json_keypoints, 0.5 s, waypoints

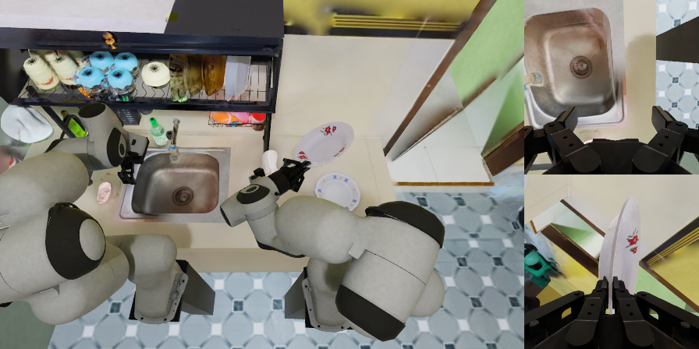R 335 -192 488, 64 -75 -13, 53 32 79, 4. L 332 412 397, -1 -1 -100, -100 1 1, 85. Camera -172 -46 1312, 49 0 -87, 4 -100 2
{"right": {"points": [257.2, -101.3, 504.0, 328.3, -195.5, 479.1, 340.9, -187.8, 497.9]}, "left": {"points": [333.4, 413.3, 517.2, 280.0, 412.3, 397.6, 384.9, 410.9, 396.8]}}

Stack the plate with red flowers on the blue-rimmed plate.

{"right": {"points": [332.3, -218.1, 389.5, 391.0, -306.4, 332.4, 397.4, -311.7, 350.6]}, "left": {"points": [346.5, 555.2, 385.5, 293.5, 557.9, 265.7, 398.4, 553.0, 265.3]}}
